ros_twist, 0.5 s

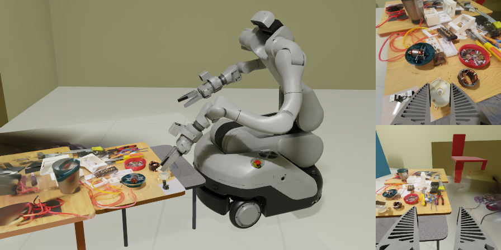R 336 -270 239, 91 0 -42, 0 -100 -1, 98. L 562 101 61, 62 -16 -76, -25 -97 0, 47. Camera 1018 1690 864, -32 -88 -34, -94 34 0

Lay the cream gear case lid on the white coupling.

right_twist: {linear: {x: 0.000, y: 0.000, z: 0.000}, angular: {x: 0.00, y: 0.00, z: 0.00}}
right_gripper: {position: 0.100}
left_twist: {linear: {x: -0.005, y: -0.001, z: 0.002}, angular: {x: 0.00, y: 0.00, z: 0.00}}
left_gripper: {position: 0.041}
